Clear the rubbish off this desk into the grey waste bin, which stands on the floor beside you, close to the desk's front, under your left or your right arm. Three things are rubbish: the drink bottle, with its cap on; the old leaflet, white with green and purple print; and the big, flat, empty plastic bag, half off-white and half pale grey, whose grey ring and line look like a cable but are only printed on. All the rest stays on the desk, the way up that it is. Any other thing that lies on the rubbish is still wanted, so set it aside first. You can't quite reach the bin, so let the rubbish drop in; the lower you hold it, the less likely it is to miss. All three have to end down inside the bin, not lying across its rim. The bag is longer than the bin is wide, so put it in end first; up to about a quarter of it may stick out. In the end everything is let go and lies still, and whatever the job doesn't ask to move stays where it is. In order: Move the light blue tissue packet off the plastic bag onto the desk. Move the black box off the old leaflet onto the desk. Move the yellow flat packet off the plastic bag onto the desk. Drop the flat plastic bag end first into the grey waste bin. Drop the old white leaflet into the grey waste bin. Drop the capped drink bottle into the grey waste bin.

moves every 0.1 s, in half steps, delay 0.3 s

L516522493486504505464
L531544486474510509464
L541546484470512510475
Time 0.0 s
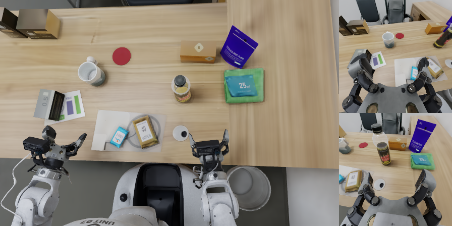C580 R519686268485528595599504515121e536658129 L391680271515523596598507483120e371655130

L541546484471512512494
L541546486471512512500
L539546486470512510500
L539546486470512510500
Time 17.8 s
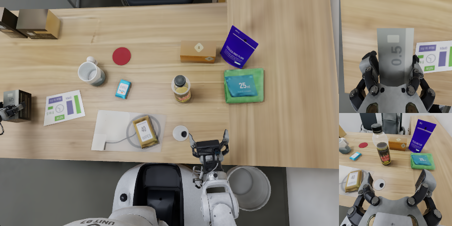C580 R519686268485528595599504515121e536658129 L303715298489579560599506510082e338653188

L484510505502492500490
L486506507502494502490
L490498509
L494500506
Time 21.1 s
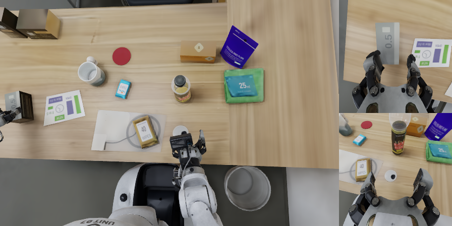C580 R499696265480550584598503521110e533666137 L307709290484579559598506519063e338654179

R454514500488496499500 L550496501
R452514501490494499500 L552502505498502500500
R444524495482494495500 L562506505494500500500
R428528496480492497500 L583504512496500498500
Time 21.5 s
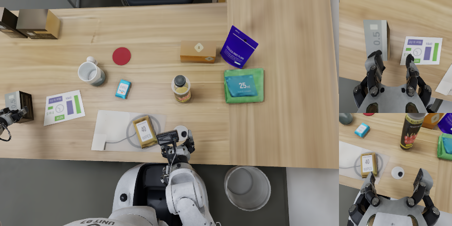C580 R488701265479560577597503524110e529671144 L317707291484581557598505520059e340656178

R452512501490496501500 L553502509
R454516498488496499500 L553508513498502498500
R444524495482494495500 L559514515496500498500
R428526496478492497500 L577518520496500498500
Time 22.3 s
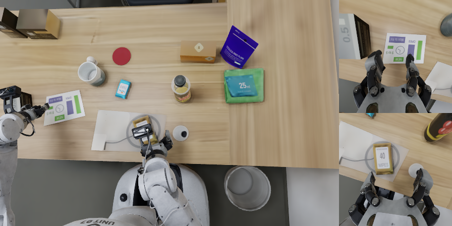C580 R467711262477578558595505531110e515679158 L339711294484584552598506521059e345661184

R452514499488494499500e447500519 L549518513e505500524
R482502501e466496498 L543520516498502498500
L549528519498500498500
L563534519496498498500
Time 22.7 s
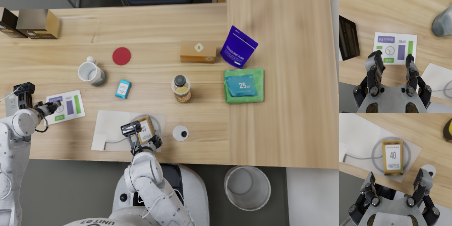C580 R457716261477585548594506535110e507680165 L350714297484585550598506521059e349662189

L545522514
L528526509
Re479496489 L518532505498500500500
Re475494485 L518534503
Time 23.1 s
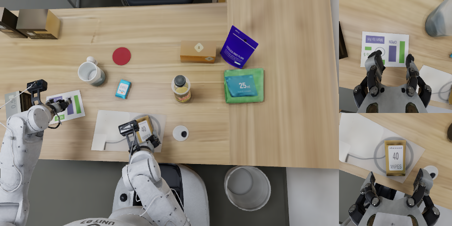C580 R455716261476585547593507535110e503680164 L359719301484586549597505522059e353664193

L514526505
L512522503498500498500
L512518501e502498508
Re479494489 L510514503
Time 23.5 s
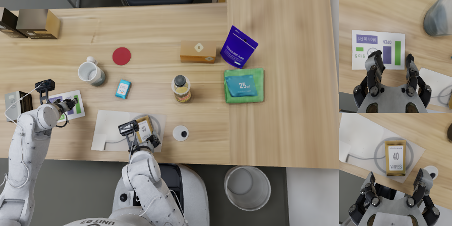C580 R455716261476585547593507535110e501679163 L363725302484586548597505522059e356665195

Re477494487 L506514502
L506514502
L510514501
L508510502
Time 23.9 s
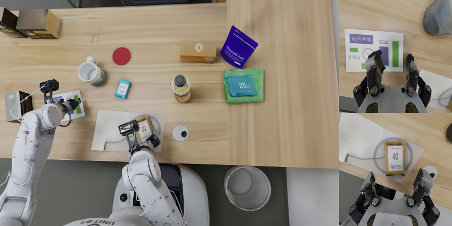C580 R456716262476585547593507535110e499679162 L364728302485587547597505522059e357666196

L504504502
hold
hold
hold
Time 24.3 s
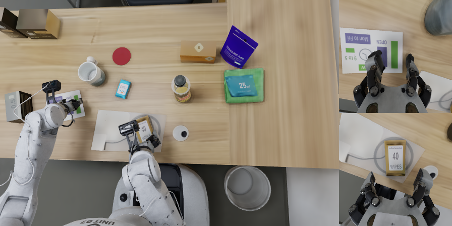C580 R456716261476585547594507535110e498678161 L365730302485587547597505522059e358666197

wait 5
R495522512
R491540522
R491546524500502498500
R495526514
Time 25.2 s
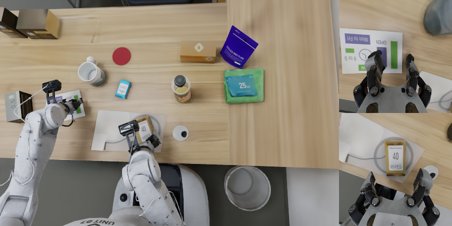C580 R455717262476585547593507535110e498678161 L365730303485587547597505522059e358666197

R495520510
R495520514
R495522514
R497518510
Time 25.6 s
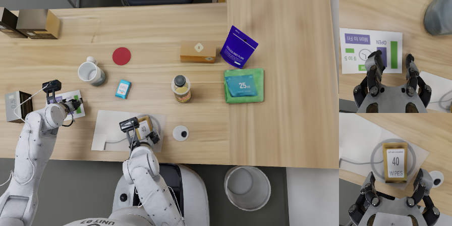C580 R454724265477585548594506534110e497679164 L365730303485587547597505522059e358666197

R496514508
R496512508
R497512510
R496512508
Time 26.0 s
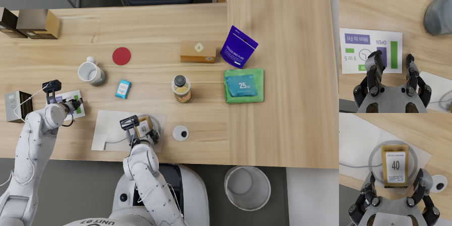C580 R453727267477585548594506534110e496679165 L365730303485587547597505522059e358666197

R498510506
R498506504498500500460e511504511
R500502502500500500460e511504511
R502500502500500498460
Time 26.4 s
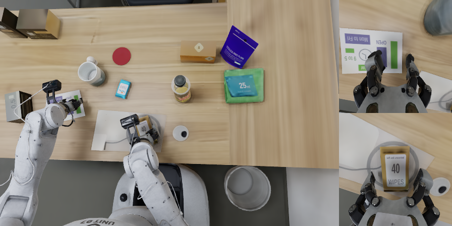C580 R452730269477585548594506534110e496679167 L365730303485587547597505522059e358666197

R500500500500500500460
R500500500500500500460
R500500500500500500460
R500500500500500500460
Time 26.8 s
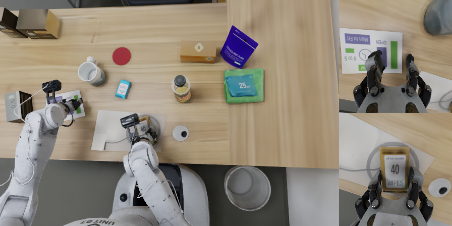C580 R452730269477585547594506534071e497679168 L365730303485587547597505522059e358666197

R500500500500500500460
hold
hold
hold
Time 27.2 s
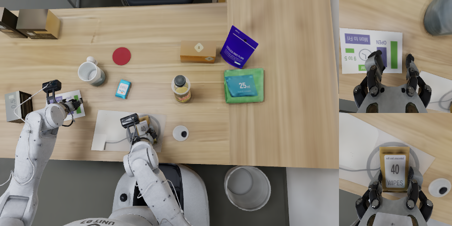C580 R452730269477585547594506534070e497679169 L365730303485587547597505522059e358666197

hold
R503464512
R503426524
R503434558504504502490
R504466576504506502490
R510492572500506500490
R508494572500506500490
R508496576500508502490
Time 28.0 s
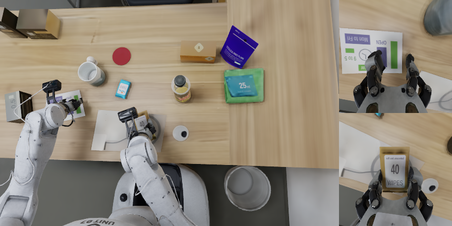C580 R453721276478585548594506533070e495679174 L365730303485587547597505522059e358666197

R508494574502508502490e506490570
R508494574502506500490e510488572
R510496578502504498490
R510496574500506500490
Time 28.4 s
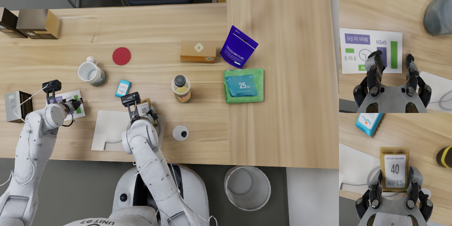C580 R455721289480585548596507528070e493678186 L365730303485587547597505522059e358666197

R508494574500508500490
R506494576502506500490
R504494570502506502490e510470568
R502494542e516482545
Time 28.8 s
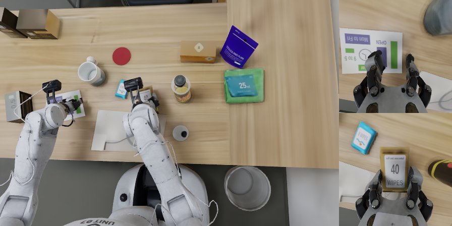C580 R457721303482585549597506524070e493674199 L365730303485587547597505522059e358666197

R508510530502502498490
R503526522500504498490
R503530518
R497520518
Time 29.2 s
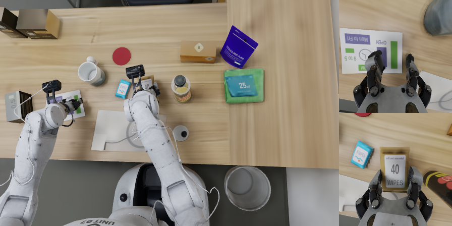C580 R458721314483585550598507521070e494670210 L365730303485587547597505522059e358666197

R497514516500502502490
R497510512e509492516
R496510506e513496511
R502512504
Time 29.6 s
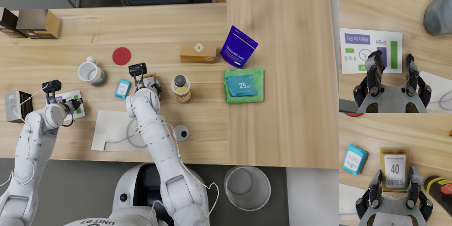C580 R459726318485585550598506519070e494668213 L365730303485587547597505522059e358666197

R502514500
R500514500
R500510500
R498504500
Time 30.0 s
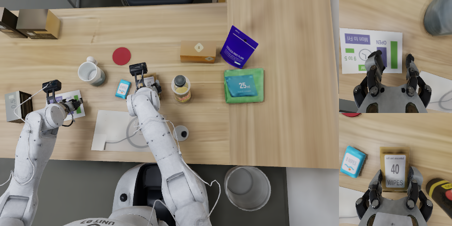C580 R459729319485585550598507518070e495667215 L365730303485587547597505522059e358666197

hold
hold
hold
hold
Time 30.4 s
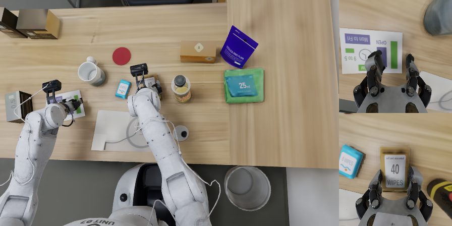C580 R459730319485585550598506518070e495667215 L365730303485587547597505522059e358666197

hold
R498498500500502500535
R498500500500502500535
R500500500500500500530
R502502500500500500510
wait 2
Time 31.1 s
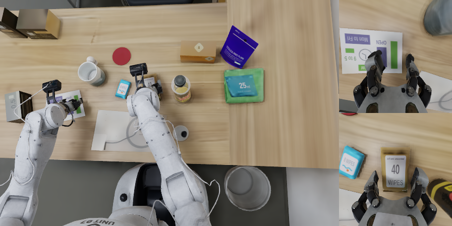C580 R459730319485585550598507518098e494667215 L365730303485587547597505522059e358666197

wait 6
R505460476
R510420453
R509426441504504500460
R511458435502506500460
R512480429500506500468
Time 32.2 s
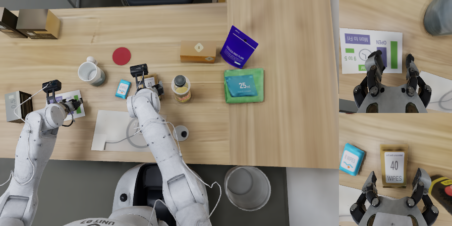C580 R460725316486586550598506517104e496669212 L365730303485587547597505522059e358666197

R516486431500508502487
R516496427500510502500
R518504425500512500500
R509504449500506500500
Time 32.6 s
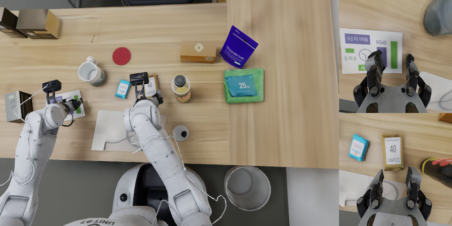C580 R463716303488585551599506512062e500675202 L365730303485587547597505522059e358666197

R509504449500506500500
R517502439500510500500
R516506423498510500500
R509504449
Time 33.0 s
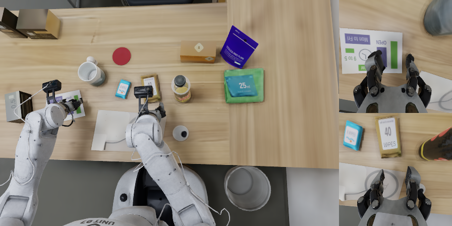C580 R467717291492585553600507505060e502679191 L365730303485587547597505522059e358666197

R507504450498506500500e489502444
R515504439500512500500e484500427
R510510427498512502500
R507508450498508502500
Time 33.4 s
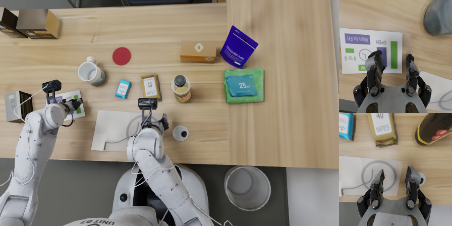C580 R471717280496585553600506499060e505680180 L365730303485587547597505522059e358666197

R497520474500506502500
R491528488500506500500e468492470
R487534487498504500500e460492472
R487528489498506502500
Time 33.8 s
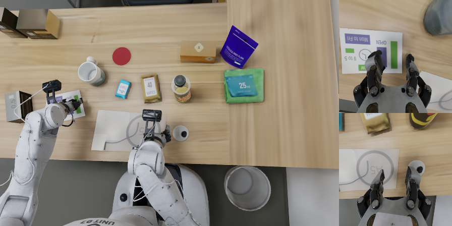C580 R473719269499585553599507491060e503680169 L365730303485587547597505522059e358666197

R494524492
R494518496500504500500
R494516496
R492514494498504500500
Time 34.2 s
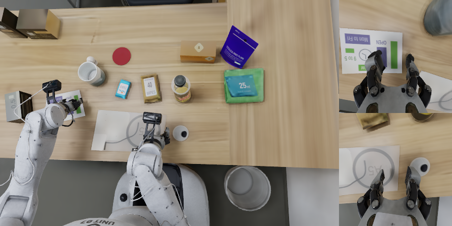C580 R472724267501585553599506487060e498679165 L365730303485587547597505522059e358666197

R492514494
R492512496
R494508498
R494502498
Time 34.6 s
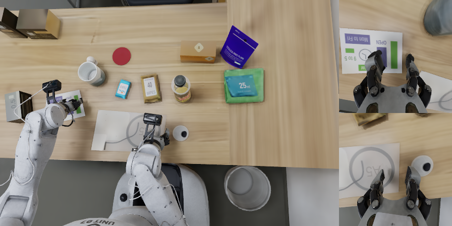C580 R472727266503585553599506485060e498679164 L365730303485587547597505522059e358666197

R496500500
R496500500
R496498500
R496498500
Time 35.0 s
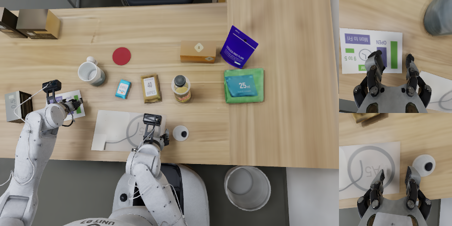C580 R471729266503585553599506484060e497679164 L365730303485587547597505522059e358666197

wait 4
R498506500500502502500
R498512500
R500512500
R500514498
R500514498
R502514498
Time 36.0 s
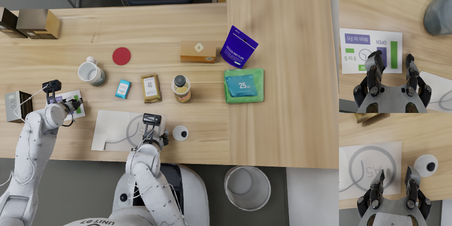C580 R470730266503585553598507484060e497679164 L365730303485587547597505522059e358666197

R502512498
R502512498
R502512498
R502512498
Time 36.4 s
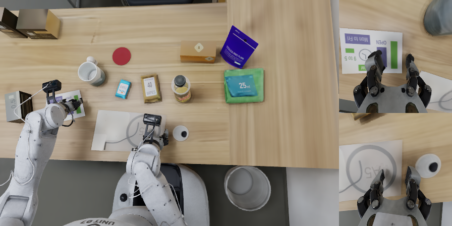C580 R470732266503585553598507484060e497679164 L365730303485587547597505522059e358666197

R502512498
R502514498
R500500500500500500500
R500500500
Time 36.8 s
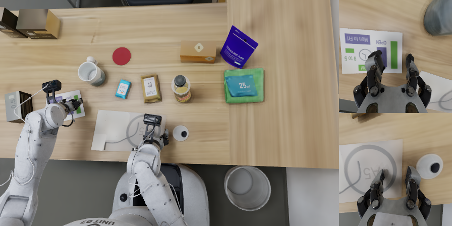C580 R470733267503585553598507484060e497679164 L365730303485587547597505522059e358666197

hold
hold
R500502500500500500460
R500502500500500500460
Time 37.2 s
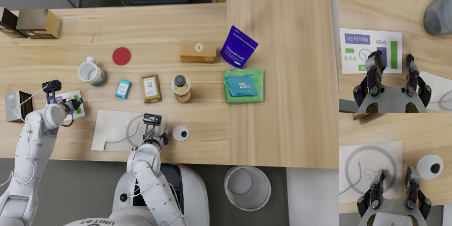C580 R470733267503584554598507484060e497679164 L365730303485587547597505522059e358666197

R500500498500500500460
R500500498500500500471
R500500498500500500484
R500500500500500500492
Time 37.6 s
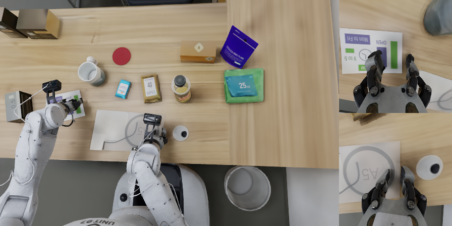C580 R470733267503584554598507484023e497679164 L365730303485587547597505522059e358666197

R500500500500500500492
R502500500500500500492
hold
hold
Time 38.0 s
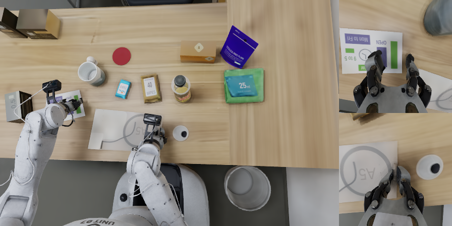C580 R470733267503584554598507484009e497679164 L365730303485587547597505522059e358666197

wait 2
R510496499
R520490499502500500492
R536484502
R544480502504500498492
R558472503506502498492
R566468499506500500492
R548478499
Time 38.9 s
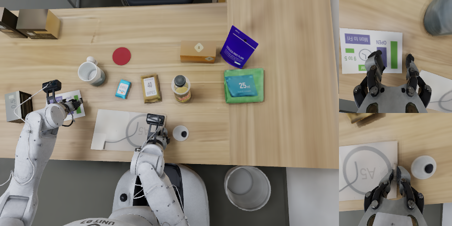C580 R474731267502584554598508484009e499679163 L365730303485587547597505522059e358666197

R548480499504502498492
R554474499504500498492
R566470501506500496492
R566468499506500496492
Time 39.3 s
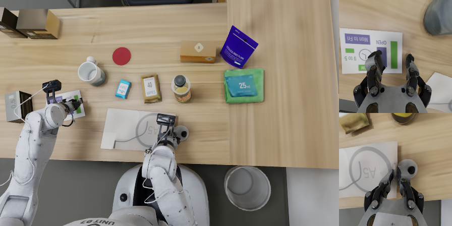C580 R485726267503582557598508484009e506679160 L365730303485587547597505522059e358666197

R568468496
R566468497504502498492
R568468496504502496492e519494481
R568468494504500494492e519492481
